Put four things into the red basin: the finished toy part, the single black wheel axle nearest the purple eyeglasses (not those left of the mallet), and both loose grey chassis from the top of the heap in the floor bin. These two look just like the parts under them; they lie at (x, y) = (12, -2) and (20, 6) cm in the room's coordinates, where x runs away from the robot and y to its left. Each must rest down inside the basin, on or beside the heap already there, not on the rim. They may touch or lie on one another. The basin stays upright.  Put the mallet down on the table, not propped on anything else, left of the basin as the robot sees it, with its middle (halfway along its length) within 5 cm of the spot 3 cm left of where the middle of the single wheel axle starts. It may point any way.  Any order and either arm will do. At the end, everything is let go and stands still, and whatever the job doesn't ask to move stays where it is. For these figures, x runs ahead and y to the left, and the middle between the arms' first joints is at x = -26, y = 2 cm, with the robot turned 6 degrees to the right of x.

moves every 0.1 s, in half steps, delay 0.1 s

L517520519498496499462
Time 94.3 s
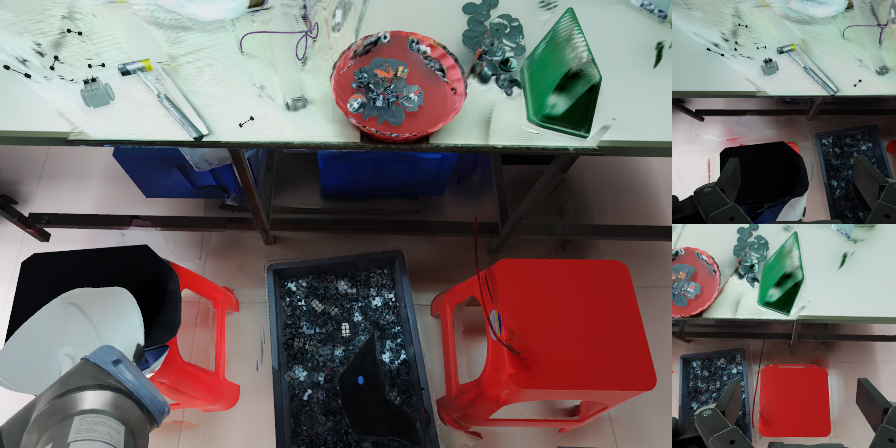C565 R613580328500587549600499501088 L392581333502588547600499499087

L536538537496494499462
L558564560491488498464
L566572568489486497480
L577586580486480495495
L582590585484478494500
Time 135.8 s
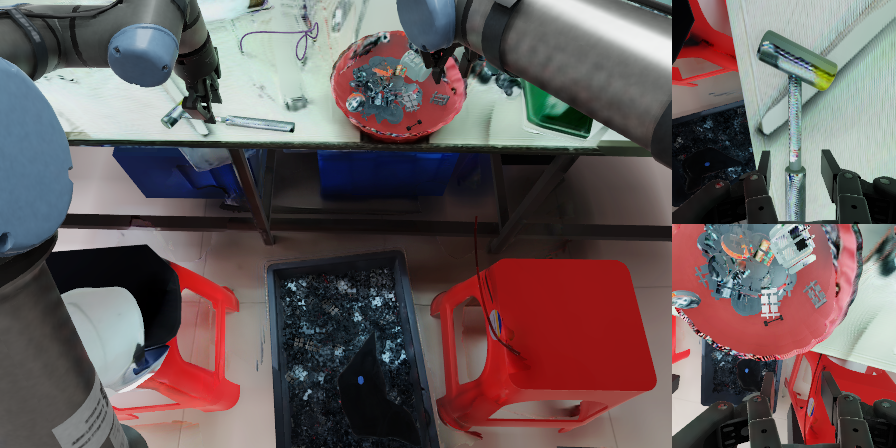C565 R544645387500600500597500526039 L441676395500600499513501599042

L487402480
L477404464
L473414455
L470434454
L473446457
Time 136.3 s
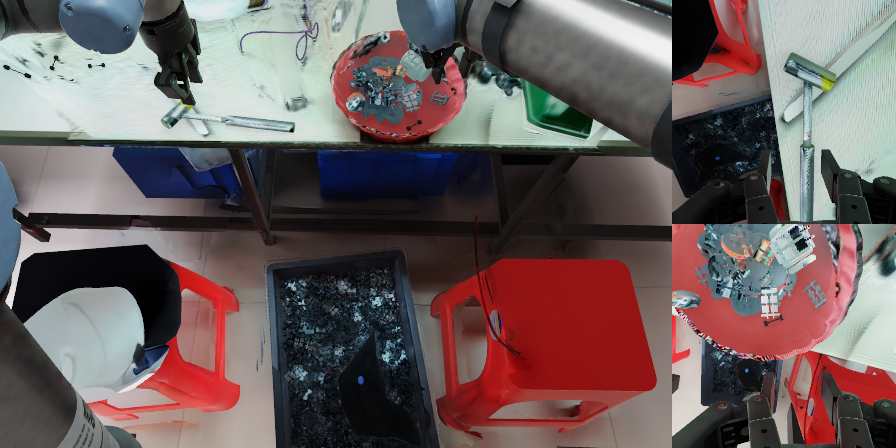C565 R544645387500600500597500526039 L437657389500600500513500599042

L484472475
L495488487
hold
hold
hold
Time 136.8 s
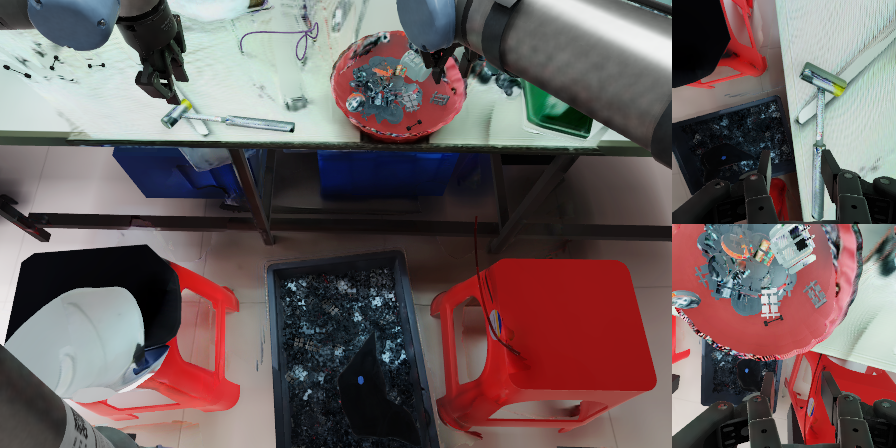C565 R544645387500600500597500526039 L434652385500600500513500599042

hold
hold
hold
hold
hold
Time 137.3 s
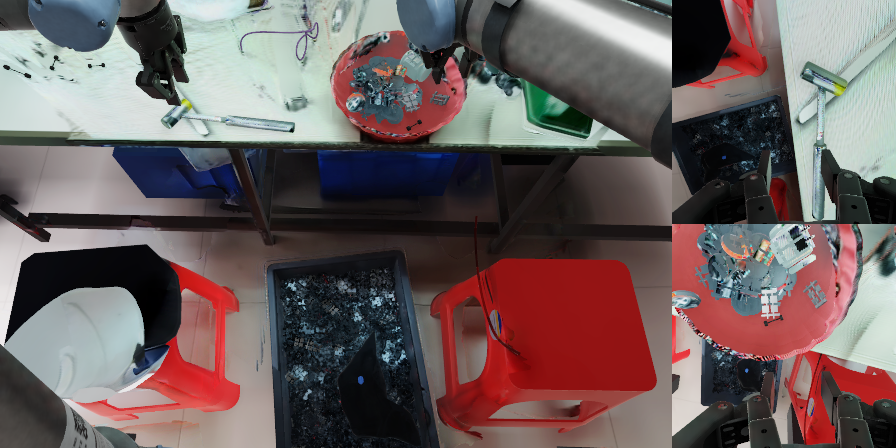C565 R544645387500600500597500526039 L434652385500600500513500599042

hold
hold
hold
hold
hold
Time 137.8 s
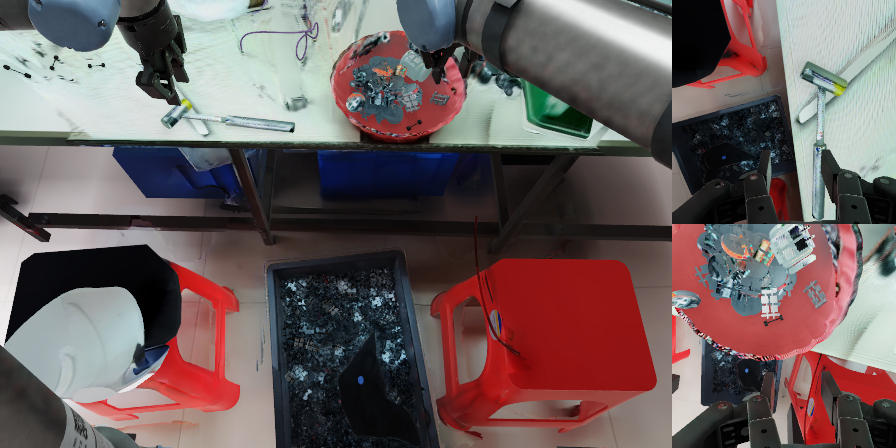C565 R544645387500600500597500526039 L434652385500600500513500599042

done
